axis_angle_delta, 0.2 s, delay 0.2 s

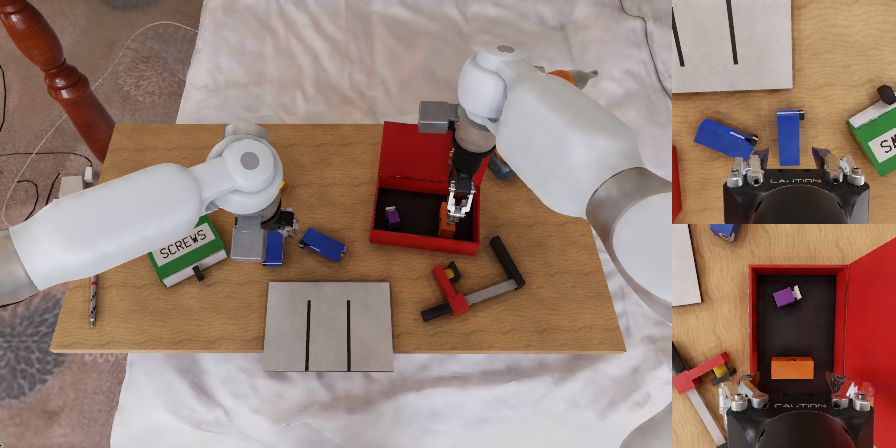R 647 -183 213, -1 1 -100, 100 -8 -1, 83. L 569 138 204, 24 3 -97, -4 100 2, 56. Camera 147 -7 987, 50 3 -87, 6 -100 -1

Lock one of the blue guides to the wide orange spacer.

right position: -1.5 5.3 1.1; rotation: 0.94 0.06 0.33 7.8; gripper: 10.1
left position: 0.7 5.1 2.9; rotation: -0.32 -0.62 -0.72 5.6; gripper: 8.2
